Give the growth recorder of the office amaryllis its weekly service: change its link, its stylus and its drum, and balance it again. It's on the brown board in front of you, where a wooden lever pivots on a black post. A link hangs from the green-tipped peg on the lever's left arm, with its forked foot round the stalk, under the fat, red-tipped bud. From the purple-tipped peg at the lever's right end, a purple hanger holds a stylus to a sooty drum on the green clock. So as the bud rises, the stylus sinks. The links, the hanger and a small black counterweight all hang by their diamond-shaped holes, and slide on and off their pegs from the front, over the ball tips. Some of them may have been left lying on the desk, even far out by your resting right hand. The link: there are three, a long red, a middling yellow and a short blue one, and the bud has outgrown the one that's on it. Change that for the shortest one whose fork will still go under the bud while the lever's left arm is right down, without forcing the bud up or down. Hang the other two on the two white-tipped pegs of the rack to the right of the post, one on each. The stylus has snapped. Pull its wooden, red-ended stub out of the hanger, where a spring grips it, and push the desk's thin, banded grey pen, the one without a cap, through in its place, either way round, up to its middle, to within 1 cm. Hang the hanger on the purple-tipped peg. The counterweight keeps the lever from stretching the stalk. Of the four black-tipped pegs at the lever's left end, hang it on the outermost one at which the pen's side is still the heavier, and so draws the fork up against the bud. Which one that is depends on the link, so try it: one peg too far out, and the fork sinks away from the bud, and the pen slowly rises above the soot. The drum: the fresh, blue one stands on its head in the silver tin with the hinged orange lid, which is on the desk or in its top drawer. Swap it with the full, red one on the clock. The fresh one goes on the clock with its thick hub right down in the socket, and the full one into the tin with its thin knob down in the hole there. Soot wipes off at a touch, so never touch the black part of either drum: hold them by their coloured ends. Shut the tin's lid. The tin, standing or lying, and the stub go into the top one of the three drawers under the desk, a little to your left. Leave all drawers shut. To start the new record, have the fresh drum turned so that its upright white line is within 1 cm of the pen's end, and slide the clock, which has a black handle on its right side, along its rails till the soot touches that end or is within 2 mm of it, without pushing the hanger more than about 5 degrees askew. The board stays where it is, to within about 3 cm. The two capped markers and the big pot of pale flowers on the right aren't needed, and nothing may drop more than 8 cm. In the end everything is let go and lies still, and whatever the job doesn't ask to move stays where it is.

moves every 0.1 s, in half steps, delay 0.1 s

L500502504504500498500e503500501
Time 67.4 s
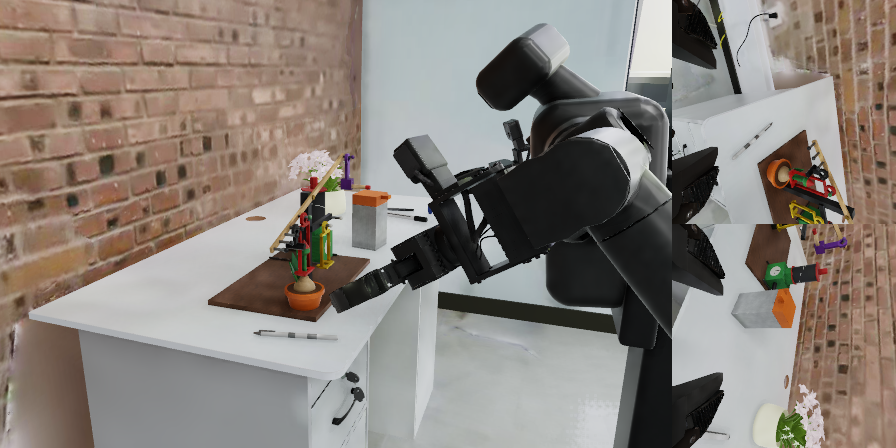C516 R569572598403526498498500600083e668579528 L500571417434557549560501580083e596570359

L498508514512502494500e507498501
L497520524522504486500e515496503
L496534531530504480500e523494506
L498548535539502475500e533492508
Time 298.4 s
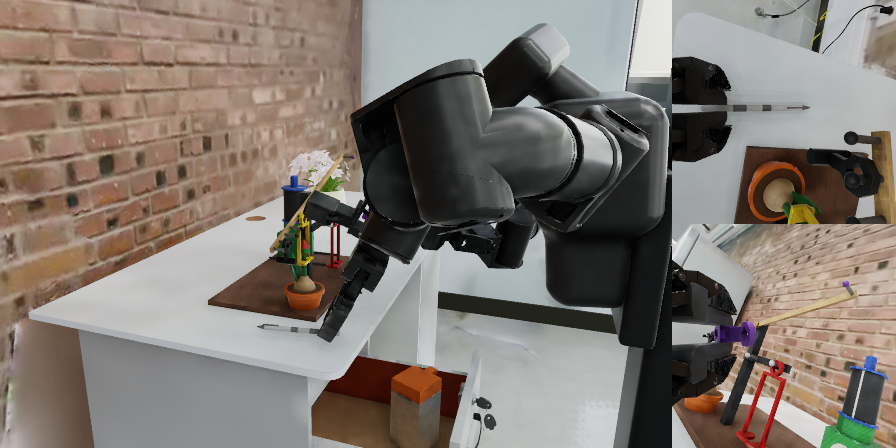C516 R513569512408476470469593521018e633566585 L493602457457587523522486597008e526521360

L495464507528512501494e577556440
L498462505529512503494e586562444
L505464502529512503494e592570455
L512468496528512501494e596574464
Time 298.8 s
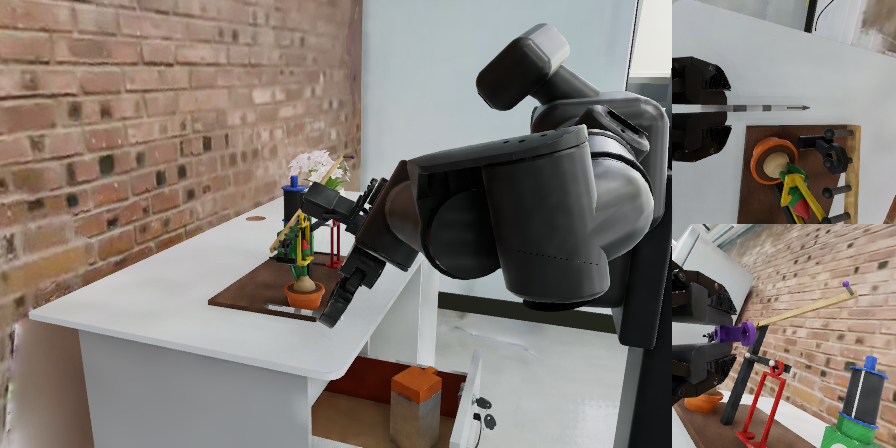C516 R513569512408476470469593521018e633566585 L495596458461581544532467589008e542533350

L517468494528512501494e598580476
L522470491528512501494e599580487
L526474489526510502494e597578500
L530480489523508501494e590576510
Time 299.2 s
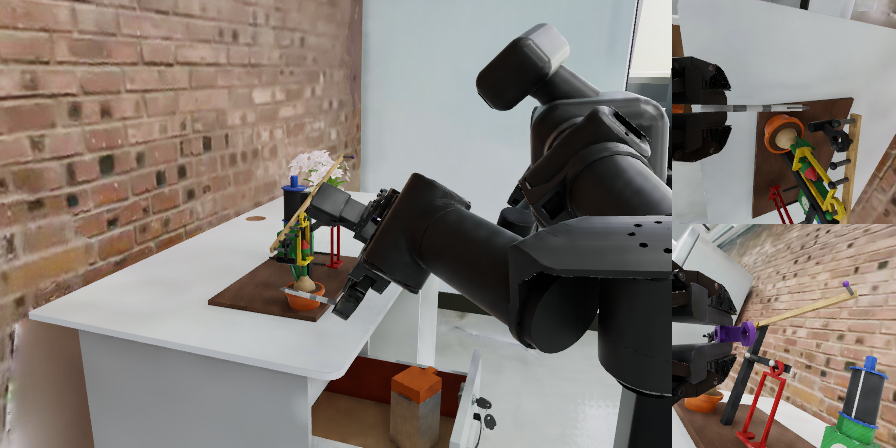C516 R513569512408476470469593521018e633566585 L502591457467571563540450577008e562549346

L533484490521508501494e582570519
L531488491519508502494e571562524
L526492493516506501494e560552525
L521494493513504500494e547542525
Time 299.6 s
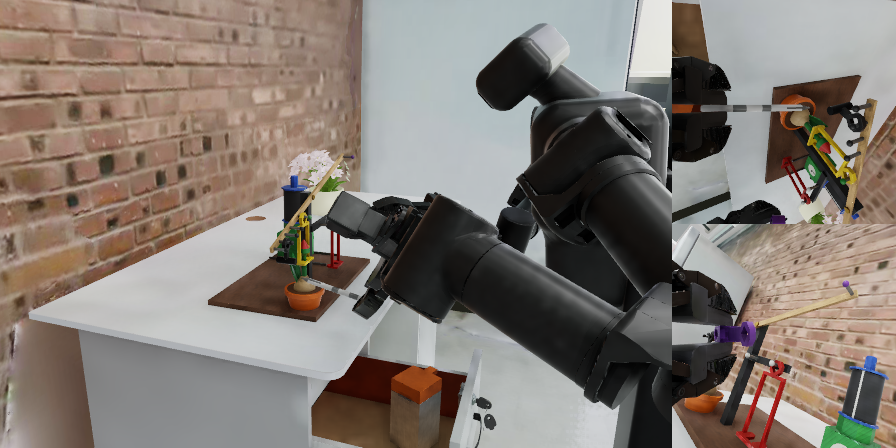C516 R513569512408476470469593521018e633566585 L511589456473561574545440566008e576561350

L515494494510502502494e535532520
L505496497e521518514
Le507508505
hold
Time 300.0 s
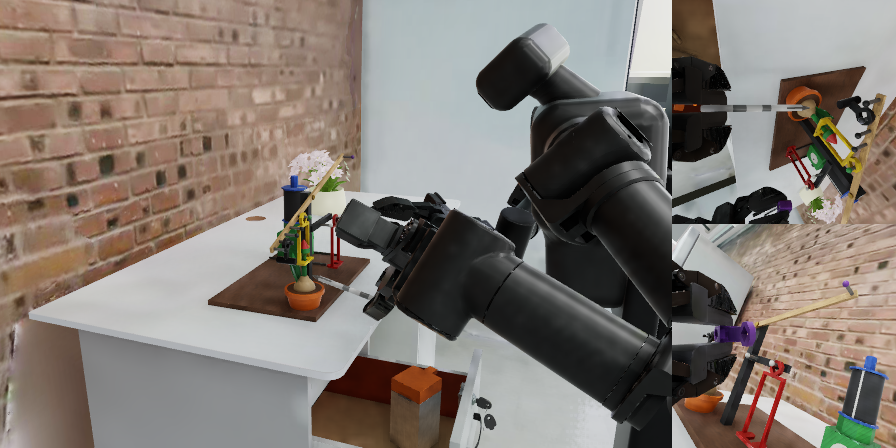C516 R513569512408476470469593521018e633566585 L513589456474558577546437563008e582566353

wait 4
L501500506504502498494e498500501
L512502528512506492494e494502501
L525506552522510486494e488502499
L537508571530514480494e487502500
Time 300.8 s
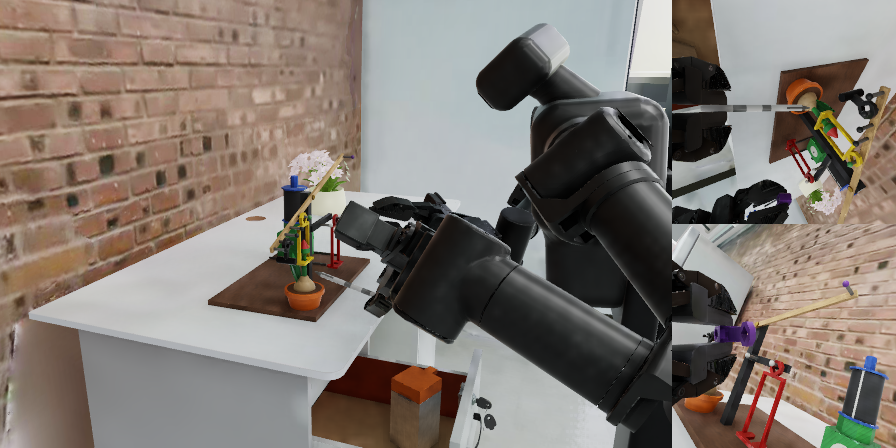C516 R513569512408476470469593521018e633566585 L515588462479552583546430555008e580567353

L549512578535516475494e482502500
L559512580538516474494e482502500
L568512575538516474494e482502500
L572512564536516474494e482500500
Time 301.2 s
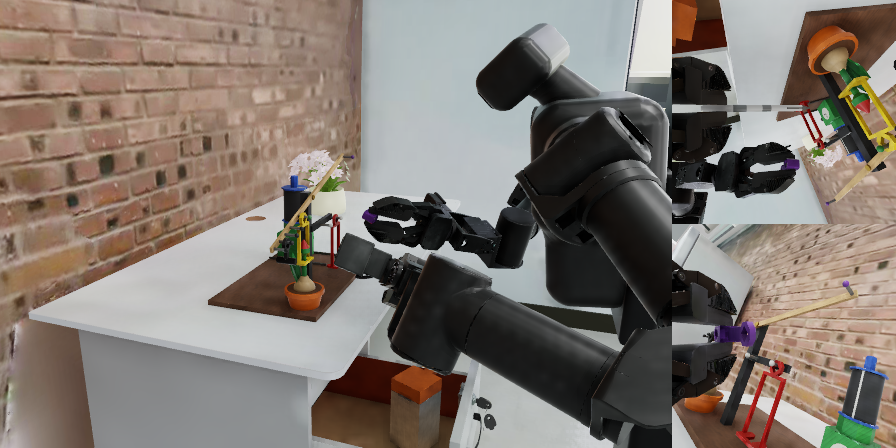C516 R513569512408476470469593521018e633566585 L526589478497528596537411528007e577567353

L572512548531514477494e484500499
L567510533527512482494e490498498
L554508522519510485494e493500499
L532508510511506490494e494500501
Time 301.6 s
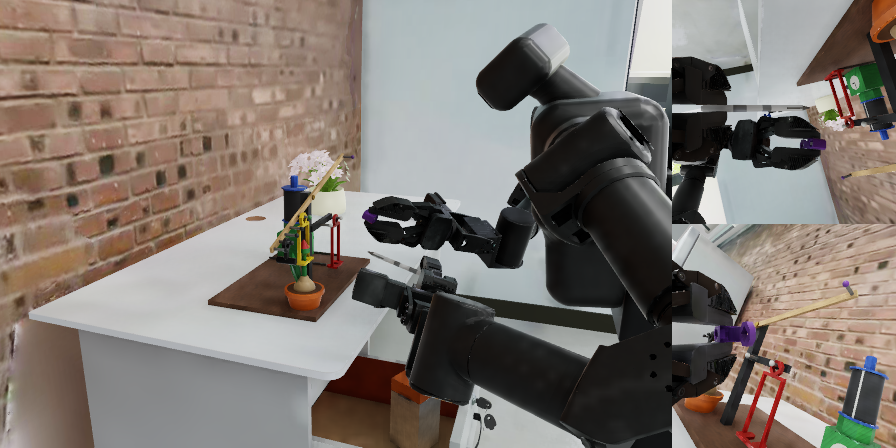C516 R513569512408476470469593521018e633566585 L540590486508508599526404506007e575567353

L511504503e497498499
L503504501
hold
hold
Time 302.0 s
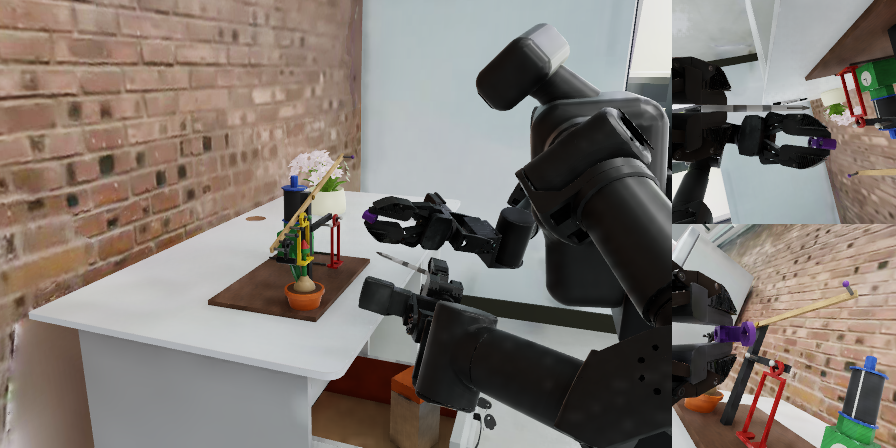C516 R513569512408476470469593521018e633566585 L541590487509506599525403503007e575569354

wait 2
L499496512510496502494e508512507
L504478538531490504494e523538527
L521458559547490507494e532558544
L532460549540494508494e526550541
L519480524518498504494e513522520
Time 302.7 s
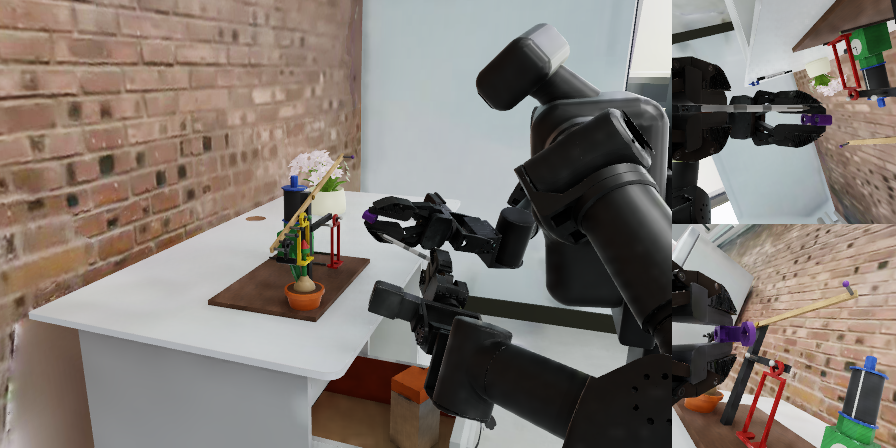C516 R513569512408476470469593521018e633566585 L544583495503480598531407480008e579575358

L505496506
hold
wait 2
L494498501
L490494503500502500494
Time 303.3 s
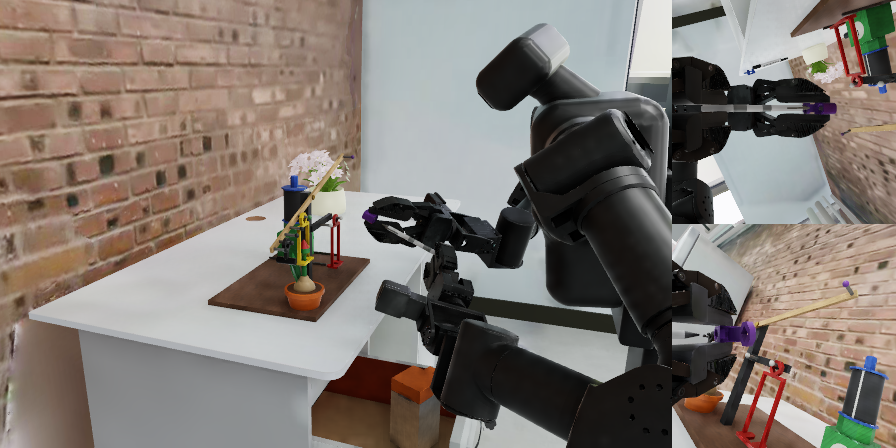C516 R513569512408476470469593521018e633566585 L545583496503479598531407479007e579577360

L488494502498504501494
L488498499
L489498501
L494500501
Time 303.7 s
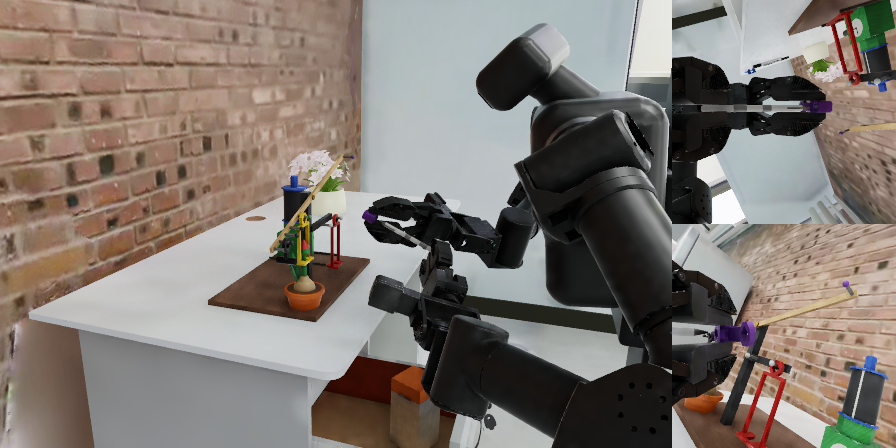C516 R513569512408476470469593521018e633566585 L543581497505479598531407479008e577577361

L494500501500502500494
L492500502
L490498503
L493498504
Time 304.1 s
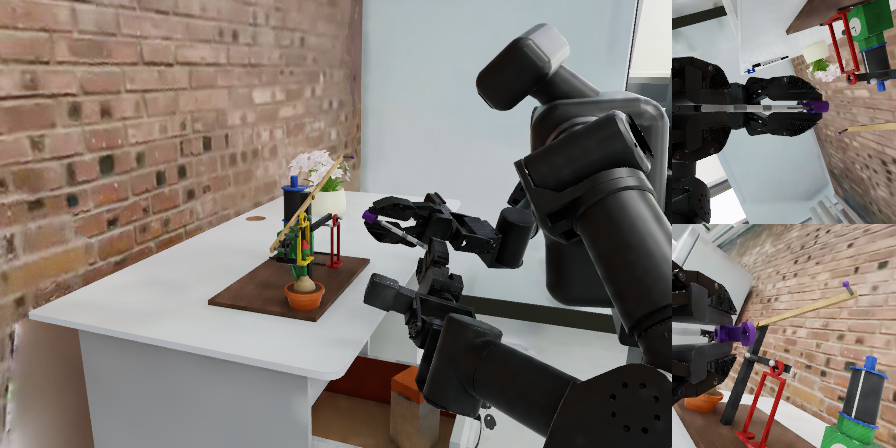C516 R513569512408476470469593521018e633566585 L541581497506479598531407478008e575578361

L495500503
L495500503
L493498504
L491498505
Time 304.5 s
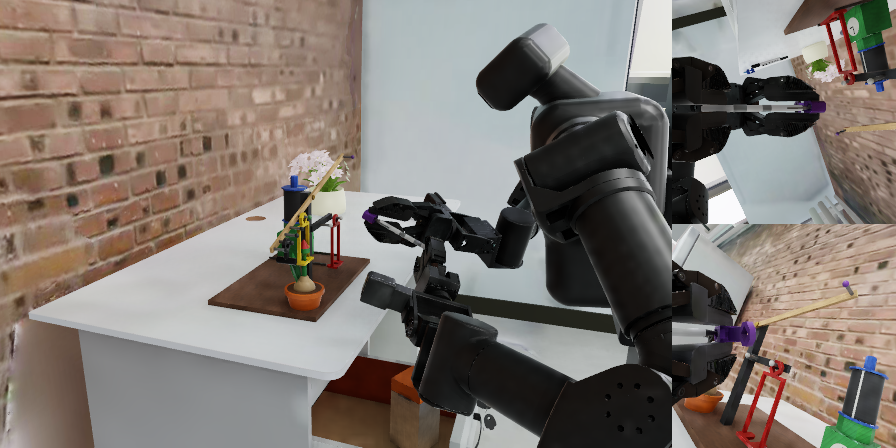C516 R513568512408476470469593521018e633566585 L540580497506479598531407479007e574578362

L493498504
L495498503
hold
hold
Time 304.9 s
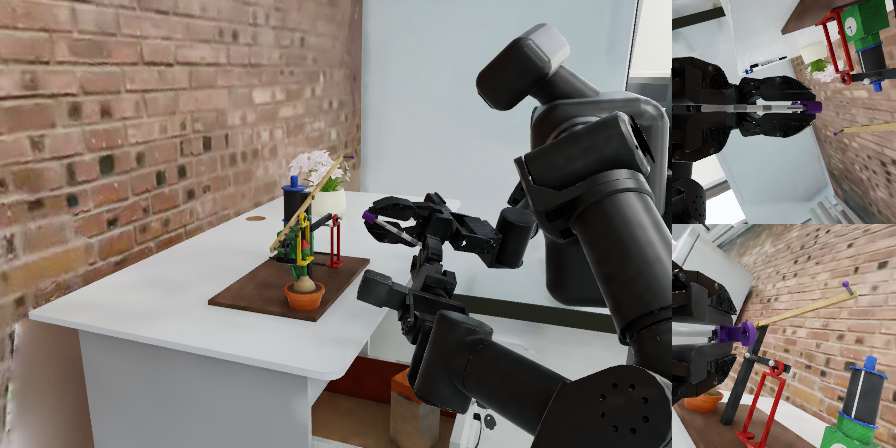C516 R513568512408476470469593521018e633566585 L539580498506479598531407479007e573579362

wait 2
L489496506
L480492510
L484492508
L482492509
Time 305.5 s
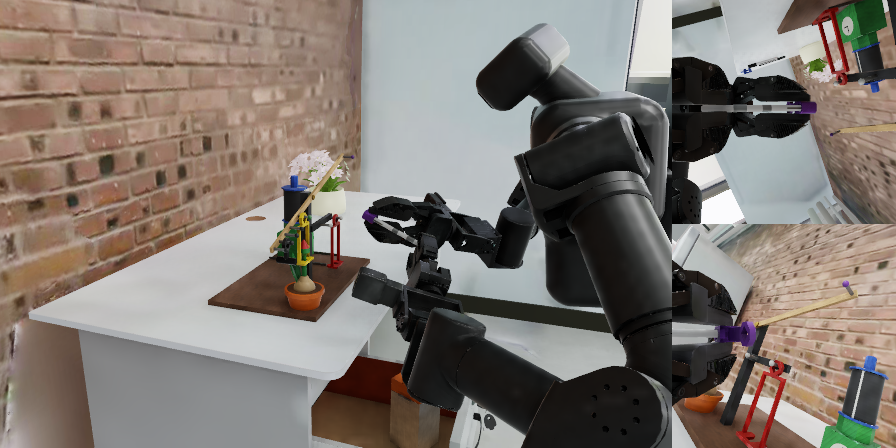C516 R513568512408476470469593521018e633566585 L537579499506479598531407479007e571580364

L480492513
L484494508
L486494507
L482492509
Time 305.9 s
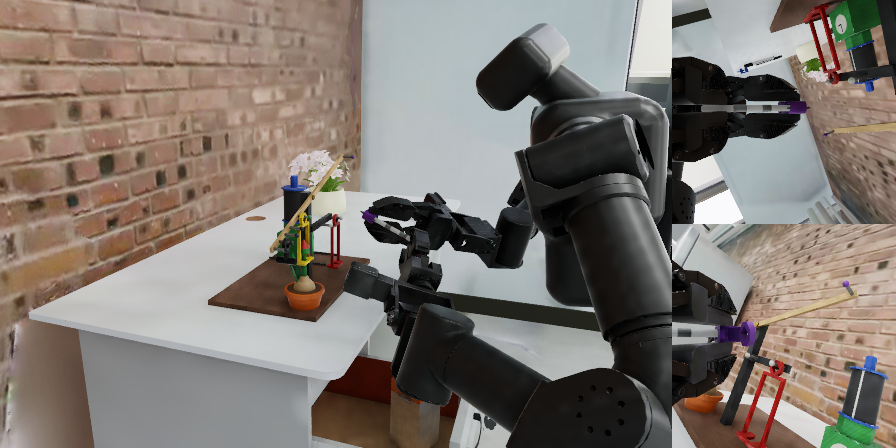C516 R513569512408476470469593521018e633566585 L533578501506479598531407478007e568582366

L482492509
L485494510
L485494510
L486494507
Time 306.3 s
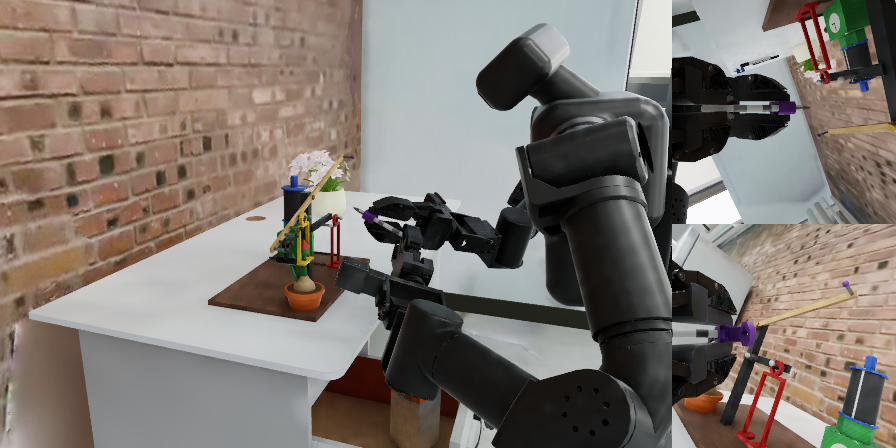C516 R513568512408476470469593521018e633566585 L530576503506479598531407479008e566583368

L489496506
L489496506
L490496507
L492496506
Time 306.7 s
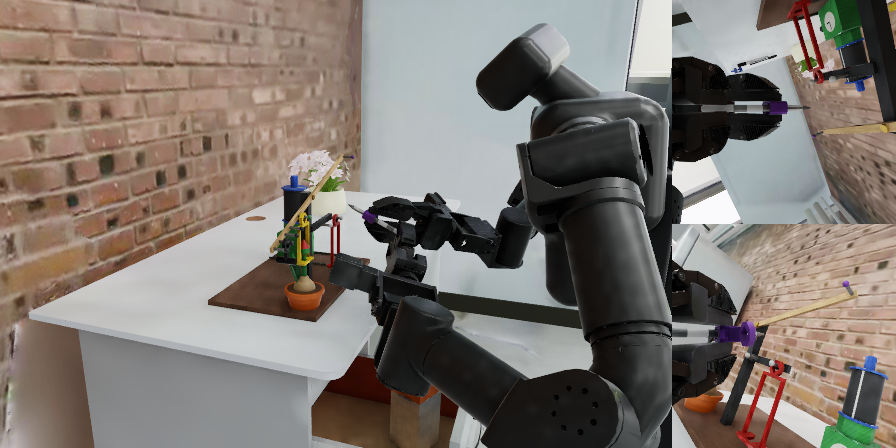C516 R513568512408476470469593521018e633566585 L527575504506479598531407478008e564584369

L493498504
L493498504
L494498505
L496498505
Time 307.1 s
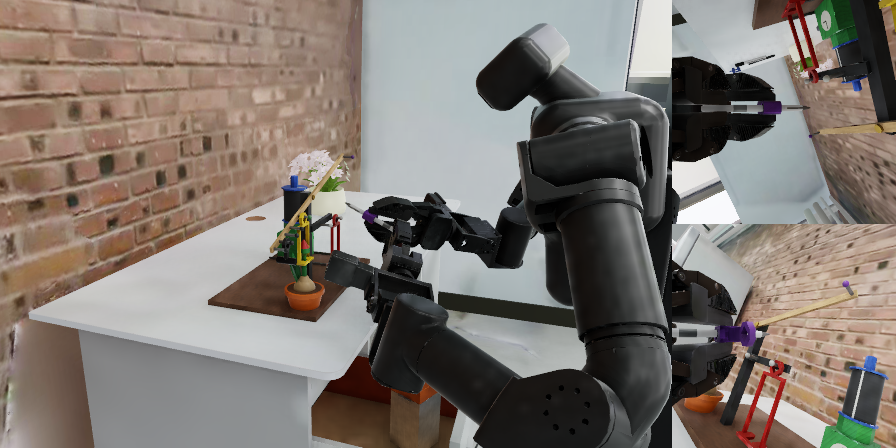C516 R513568512408476470469593521018e633566585 L526574505506479598531407478008e562585370

L496498502
L495498503
L494498505
L494498505
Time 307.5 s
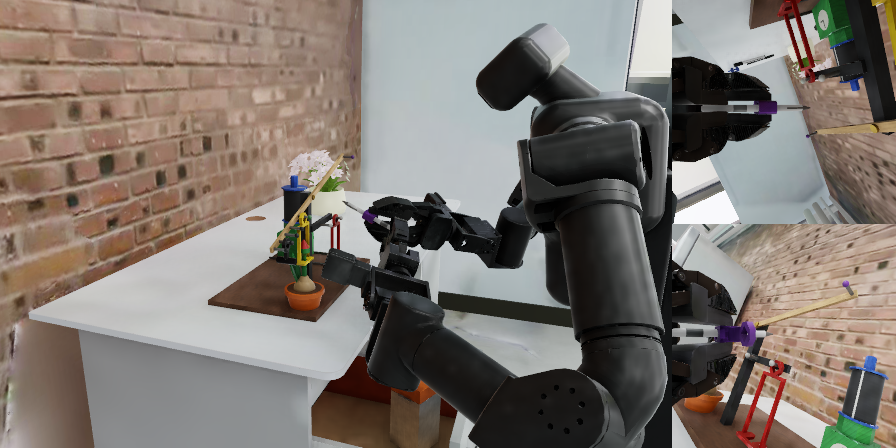C516 R513568512408476470469593521018e633566585 L525573506506479598531407478008e561585371

L495498503
L495498503
L494498505
L496500505
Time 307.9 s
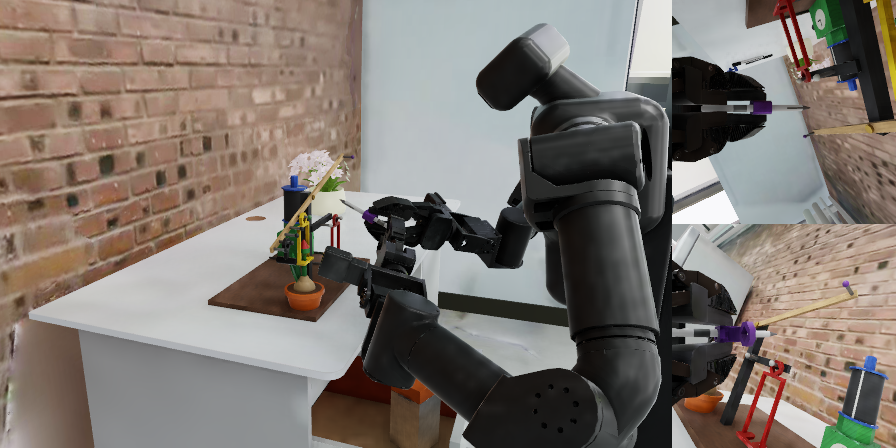C516 R513568512408476470469593521018e633566585 L523573507506479598531407478008e560586372

hold
hold
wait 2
L502500499498502501540
L500500500498502501540
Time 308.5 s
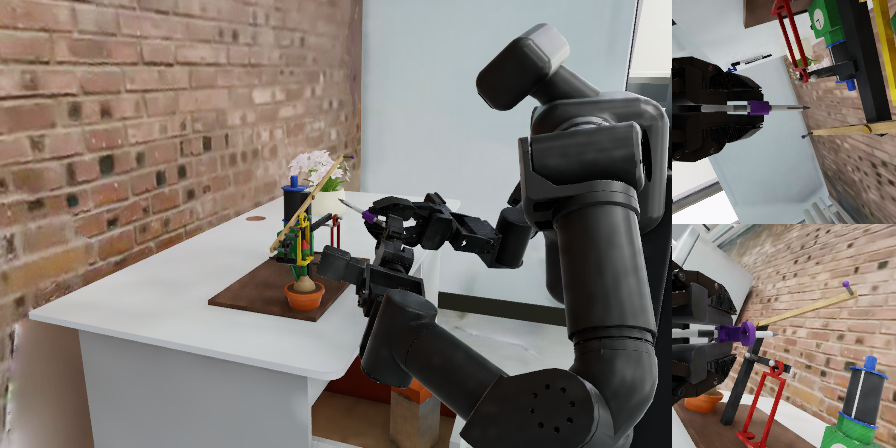C516 R513569512408476470469593521018e633566585 L523573507506479598531407479013e559586372

L497500499500500500540
L497502499500500500540
L500502500500500500540
L500500500500498500529
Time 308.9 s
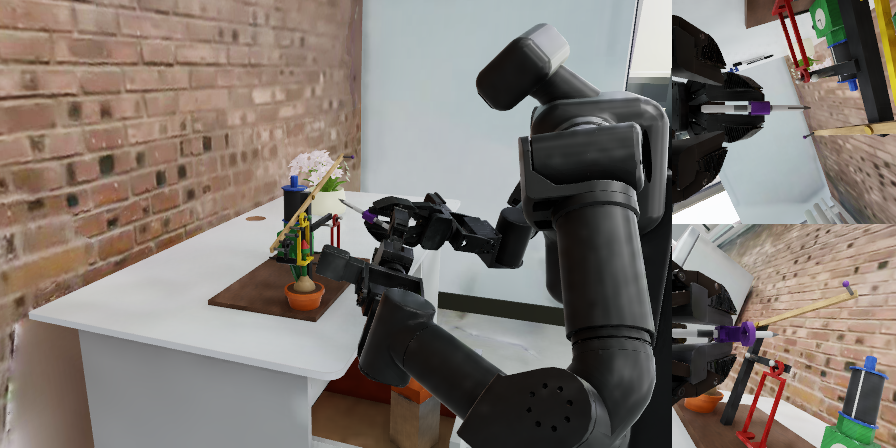C516 R513569512408476470469593521018e633566585 L523573507507480598531407479066e559586372

L499500498500498500516
L500498500500500500506
hold
hold
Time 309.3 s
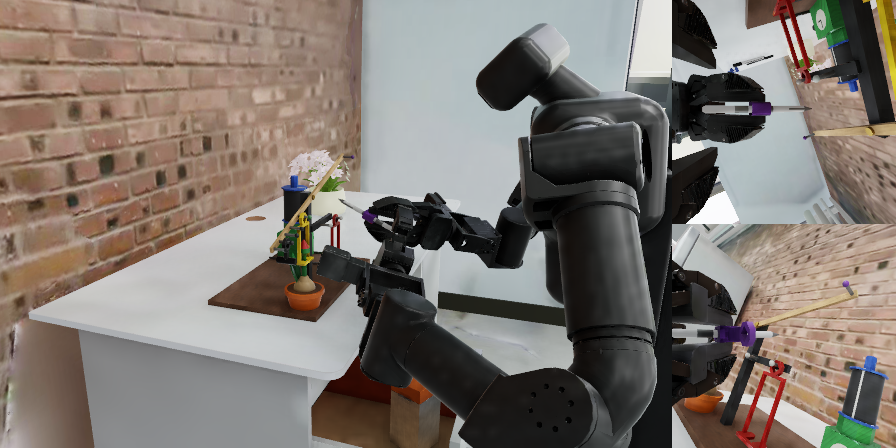C516 R513569512408476470469593521018e633566585 L523573507506480598531407479083e559586372

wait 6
R498500505502500499490e500494504
R490502519507500496490e500478513
R479502538515500490490e499458525
R471494553523502488490e500436534
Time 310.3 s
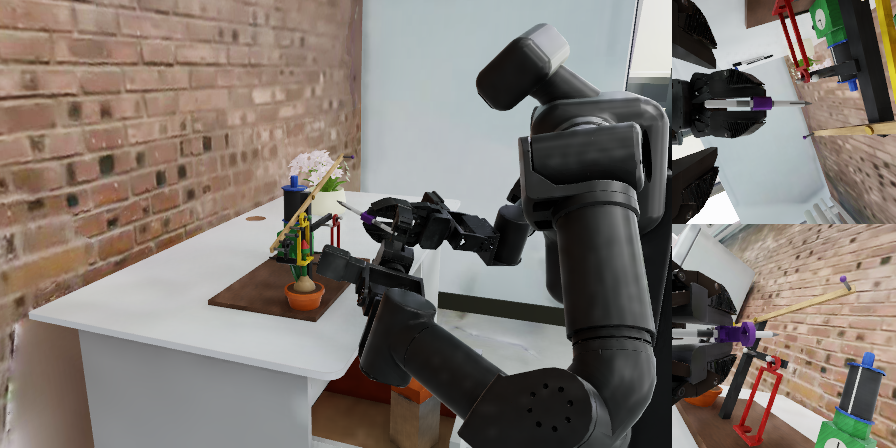C516 R511570516407482469474593526018e633561587 L523573507506480598531407479083e559586372

R469484561528502488490e497418538
R467474562530498484490e497400538
R469462559536498483490e497382533
R476452546543496482490e495370525
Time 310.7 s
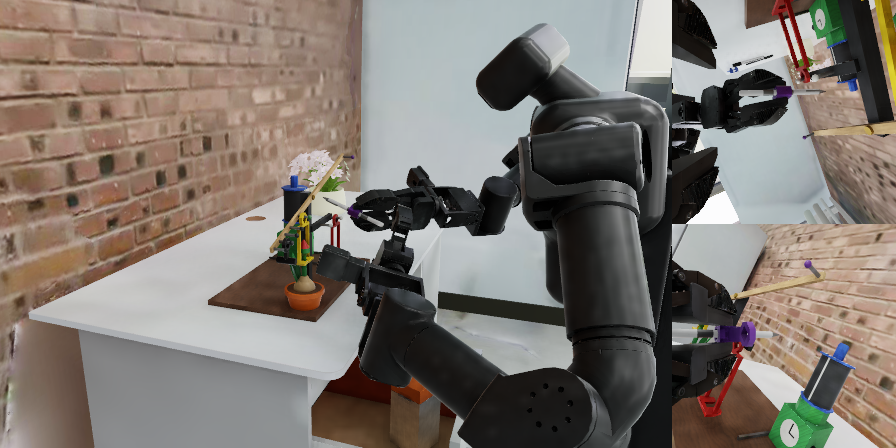C516 R505568529405502468486588546018e633541594 L523573507506480598531407479083e559586372

R486448530544494482490e497362513
R498446517547492482490e497358499
R509456495549490477490e491348487
R518460482550488479490e490360472
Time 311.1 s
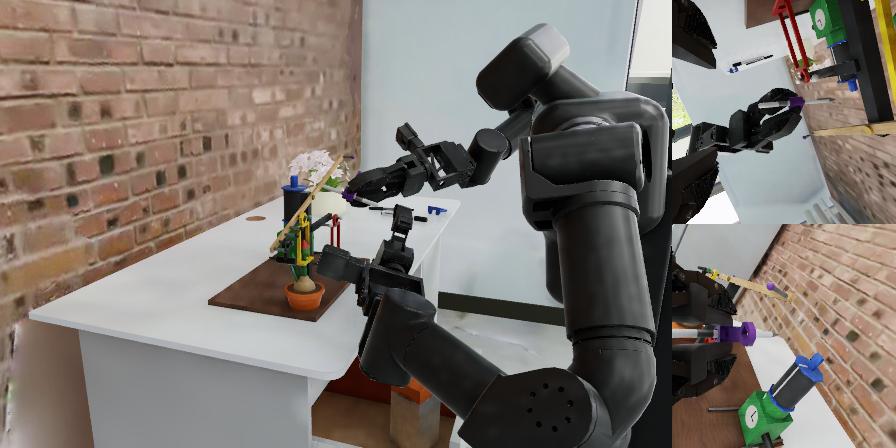C516 R504561534409529469498569572018e632514594 L523573507506480598531407479083e559586372

R527478475548488480490e491376462
R533486476544490482490e493390456
R535496477540490482490e494408454
R533500481535492484490e494426458
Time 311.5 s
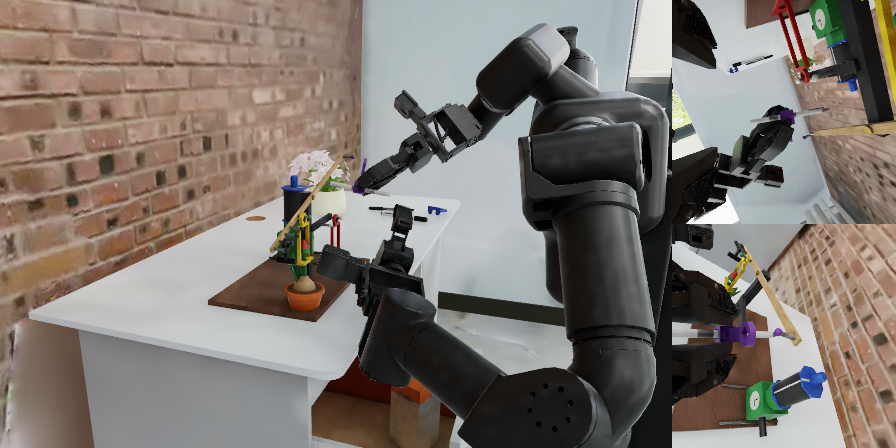C516 R511559530418552476502544590018e630491587 L523573507506480598531407479083e559586372

R527502486526494489490e496448466
R517502489515496494490e498470479
R505500497506498499490e498488492
hold
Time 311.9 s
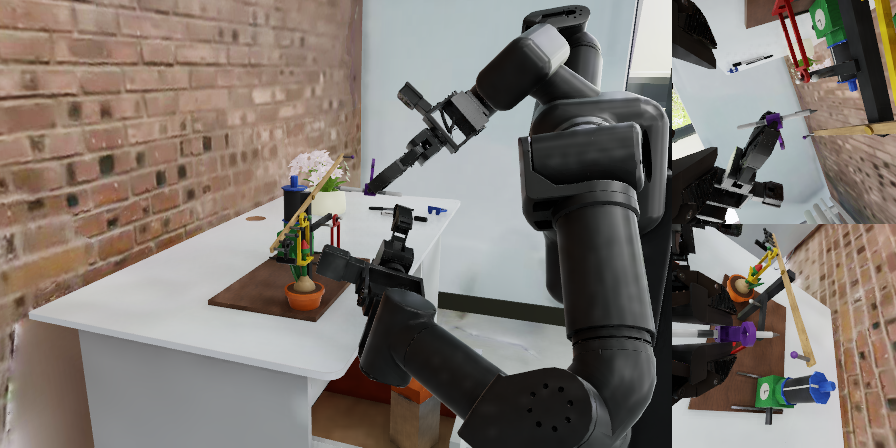C516 R515560528422559481501532595018e629482582 L523573507506480598531407479083e559586372

hold
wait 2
R497500504504502498490e495496498
R490502516509510495490e481490498
R480502531517516494490e462486497
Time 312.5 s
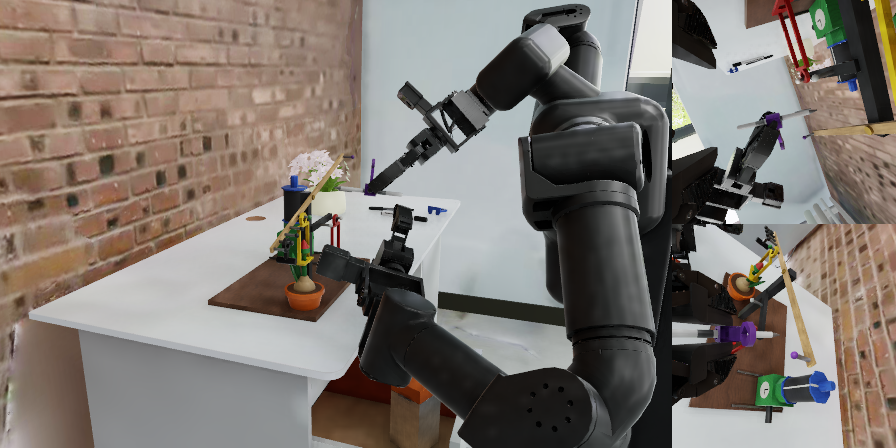C516 R514560530422561485505529596018e627481581 L523573507506480598531407479083e559586372

R475500535521520493490e449486497
R474496532522524491490e438486498
R480494522523524488490e431490497
R484490513520520492490e431494497
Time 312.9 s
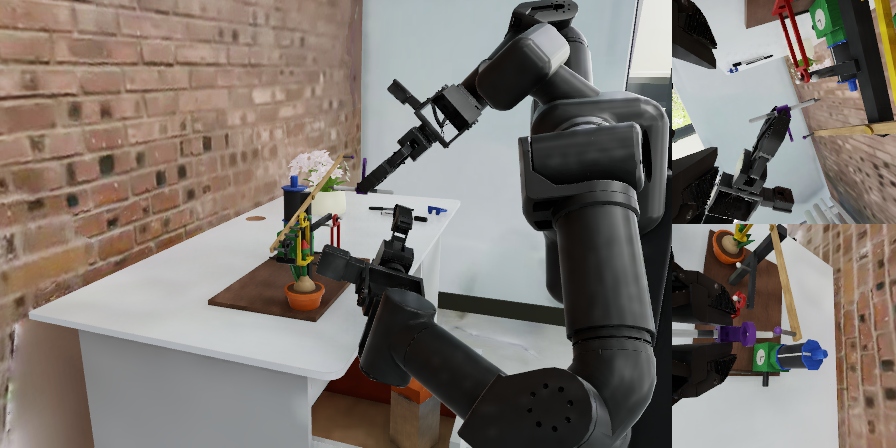C516 R510560538427568510524511597018e617479581 L523573507506480598531407479083e559586372

R490490503516518492490e440500497
R496492497512514492490e450502499
R496492493505506497490e470504499
R497496495e488502499
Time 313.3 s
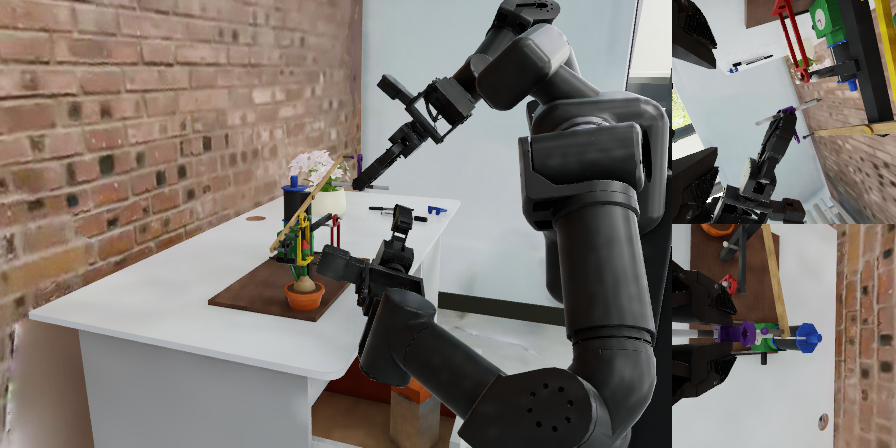C516 R509559539432569524533500594018e607478580 L523573507506480598531407479083e559586372

hold
hold
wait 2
R495502503501502502490
R491502505502502504490
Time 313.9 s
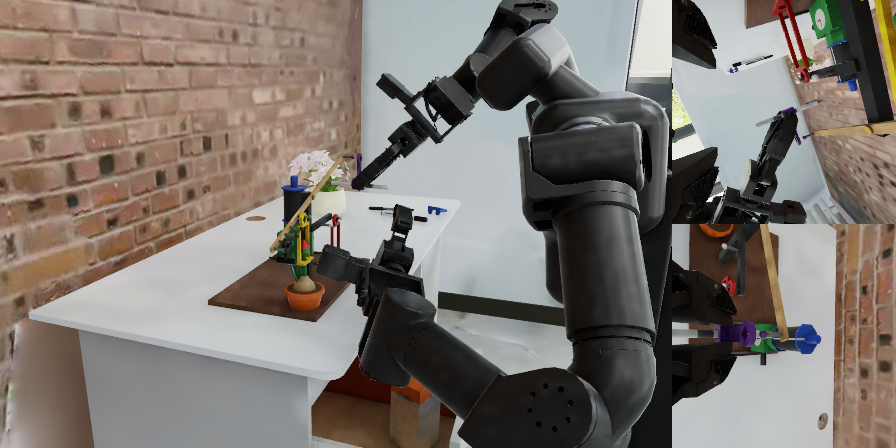C516 R508559539432569524534501594018e606478580 L523573507506480598531407479083e559586372

R491502505503500505490
R493504504
R497506504501500502490e493510508
R495504503e496512509
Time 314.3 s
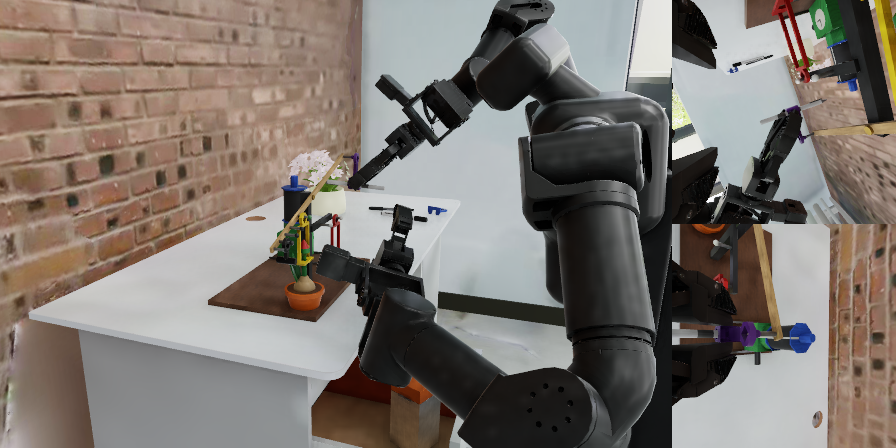C516 R506559540430566526534500594018e604478580 L523573507506480598531407479083e559586372

R494502501
R492500502
R490498503
R492500502
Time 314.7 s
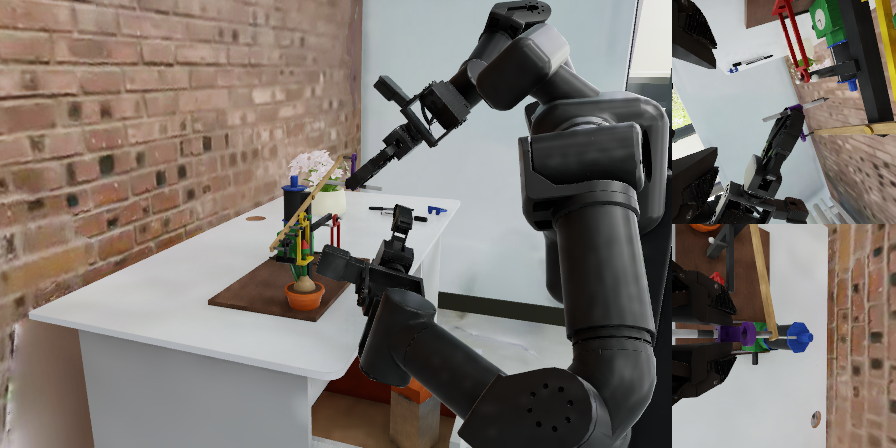C516 R505559540430566526535501594018e603479581 L523573507506480598531407479083e559586372

R492500502
R492502502
R492502502
R493500504
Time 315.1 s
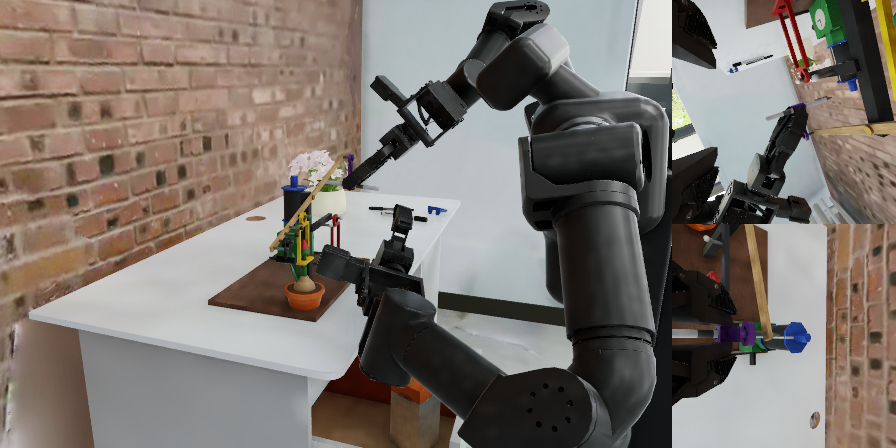C516 R503559541430566526535501594018e603479581 L523573507506480598531407479083e559586372

R493500504
R496500502
hold
hold
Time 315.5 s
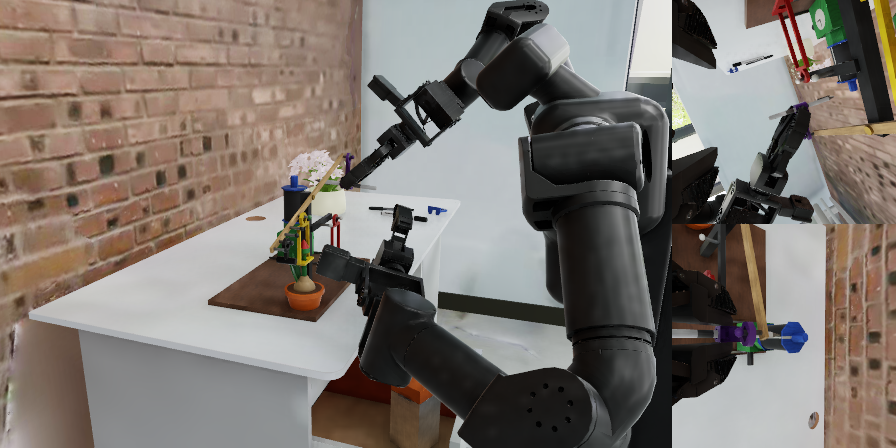C516 R503559541430566526535501594018e602479581 L523573507506480598531407479083e559586372

hold
R501500497499498494490
R503500496495496491490
R498498501496496493490
R499504503497498495490
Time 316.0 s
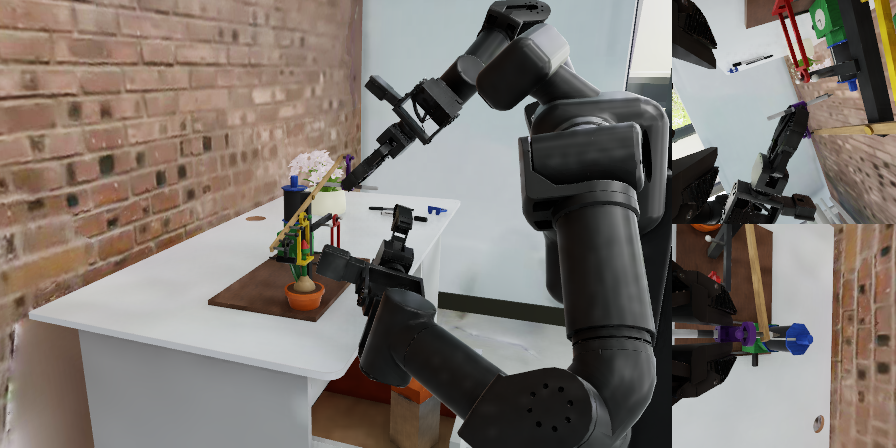C516 R503560541433571523532500595018e603479581 L523573507506480598531407479083e559586372

hold
R501506502
R501510502e497516513
R502512504e496518513
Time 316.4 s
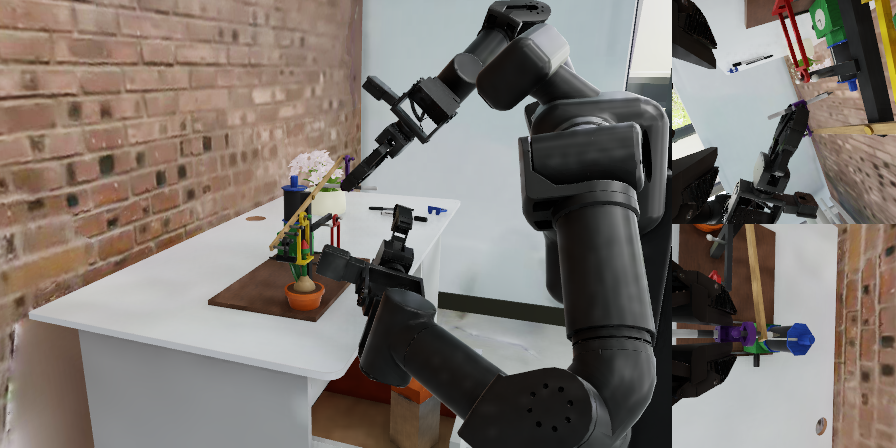C516 R503561541433571522532501595018e603480581 L523573507506480598531407479083e559586372

R503512501
R503510501
R503510501
R503510501
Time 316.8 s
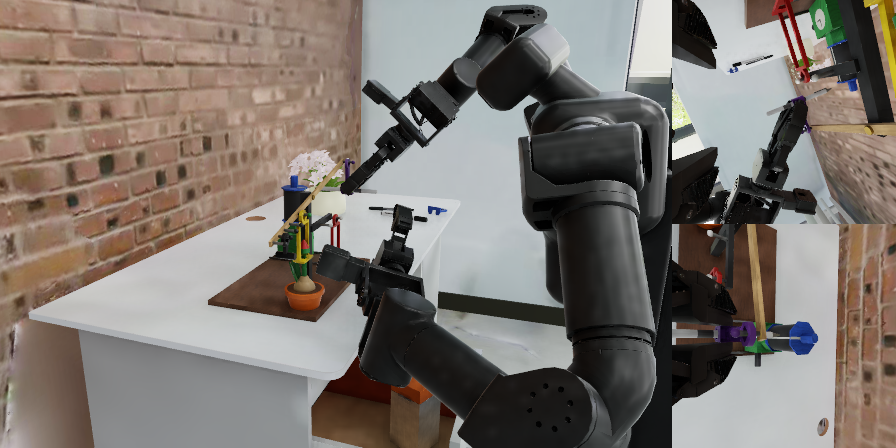C516 R503562542433571522532501595018e602482583 L523573507506480598531407479083e559586372

R503512501
R503512501
R503512501
R503512501
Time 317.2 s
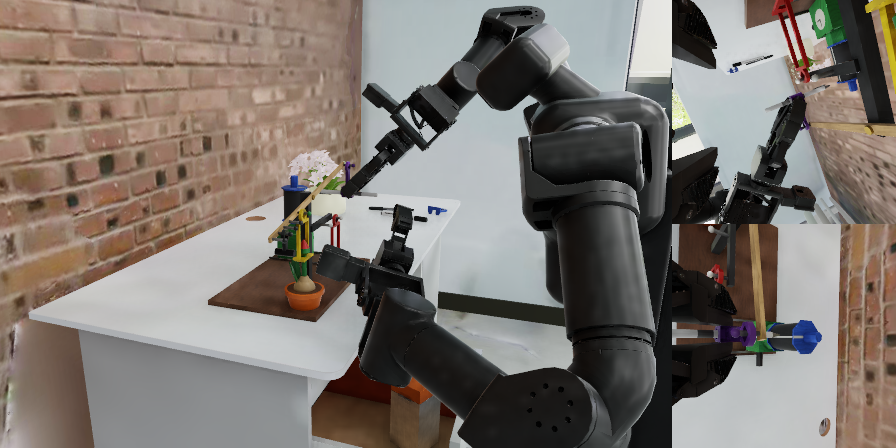C516 R503564542433571522532501595018e602482583 L523573507506480598531407479083e559586372

R503512501
R503508501
R502504499499500498514
R502502499500500500514
